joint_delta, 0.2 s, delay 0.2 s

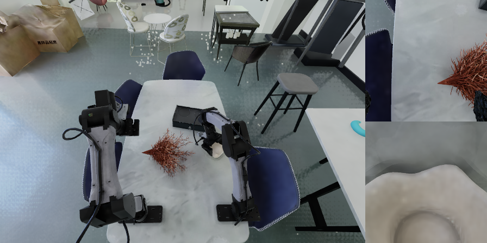R joints 17 129 102 -88 12 -23, 323 -168 38, -35 -32 -88, 66 -75 0, 93. L joints 13 76 99 -84 6 10, 270 280 305, 48 1 -88, 3 -100 0, 94. Camera -127 53 843, 64 -3 -77, -2 -100 2

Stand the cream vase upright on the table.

R501501496485506498501
